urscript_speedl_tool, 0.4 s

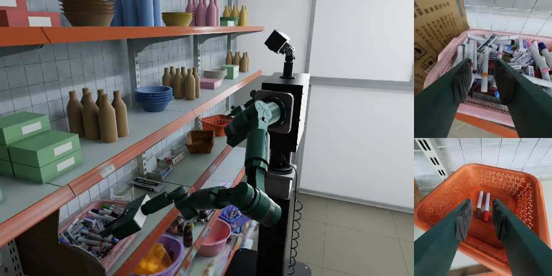R 161 646 2245, -72 58 39, 48 1 88, 28. L -339 644 861, -84 54 9, 10 -1 99, 29. Camera 779, 0 34 94, 100 0 0

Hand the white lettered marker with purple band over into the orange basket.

speedl(in_tool([0.000, 0.000, 0.000, 0.00, 0.00, 0.00]), a=5) # right
rq_move(166) # right
speedl(in_tool([0.005, -0.017, 0.001, 0.03, 0.00, -0.01]), a=5) # left
rq_move(169) # left
